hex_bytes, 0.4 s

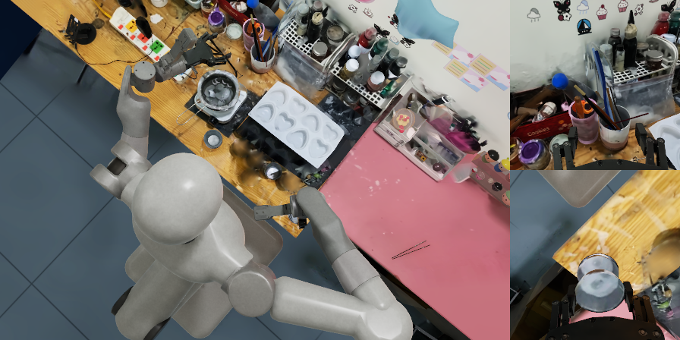R 135 1404 130, 0 100 0, -15 0 99, 58. L -109 1251 622, 80 29 52, 54 2 -84, 70. Camera 1487, 0 98 19, 100 0 0

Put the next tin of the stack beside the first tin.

8E28C18118028017FD469800800800800800800000
